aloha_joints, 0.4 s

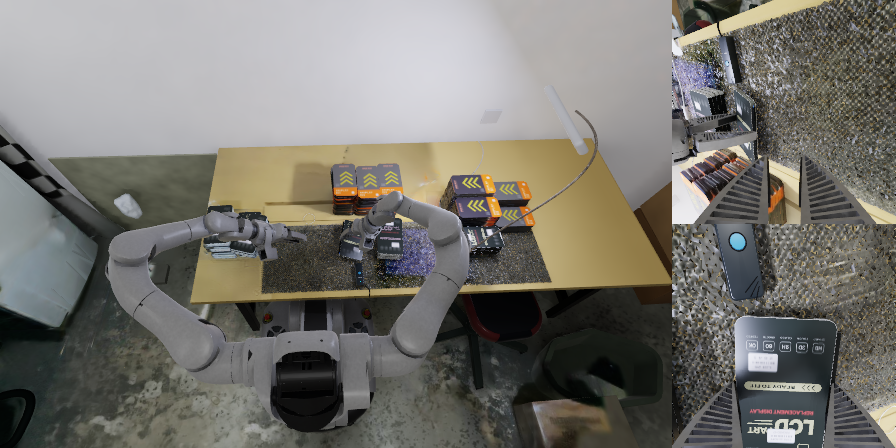R joints 13 -39 -133 -76 -24 33 21, 575 -166 33, 18 26 -95, 13 95 29, 96. L joints -23 53 137 -103 35 -21 -2, 534 50 134, 27 -62 -74, 10 78 -61, 32. Camera -170 -43 1379, 53 -3 -85, -5 -100 1
[-0.402, 0.928, 2.399, -1.801, 0.607, -0.361, -0.043, 0.27, 0.224, -0.685, -2.318, -1.326, -0.420, 0.577, 0.371, 0.80]

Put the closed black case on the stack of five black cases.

[-0.299, 0.946, 2.390, -1.818, 0.625, -0.247, 0.059, 0.27, 0.224, -0.685, -2.318, -1.326, -0.420, 0.577, 0.371, 0.74]
